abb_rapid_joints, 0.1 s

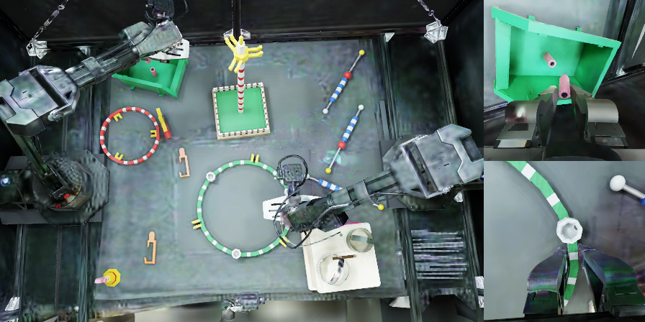R joints 18 19 23 -17 54 119, -69 -123 16, 25 -7 -96, 2 -100 7, 10. L joints 41 17 4 28 76 -56, 331 240 113, 28 39 -88, -1 91 40, 13. Camera -165 19 1052, 21 -1 -98, -4 -100 0
T_ROB_R: MoveAbsJ [17.8,19.1,23.1,-17.1,54.5,119.0], vmax, fine, tool0;
T_ROB_R: g_MoveTo 9.6;
T_ROB_L: MoveAbsJ [40.6,17.1,4.4,28.4,76.5,-55.5], vmax, fine, tool0;
T_ROB_L: g_MoveTo 13.0;

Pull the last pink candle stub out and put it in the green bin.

T_ROB_R: g_MoveTo 0.0;
T_ROB_L: MoveAbsJ [40.9,18.8,6.2,28.9,74.2,-57.2], vmax, fine, tool0;
T_ROB_L: g_MoveTo 0.0;
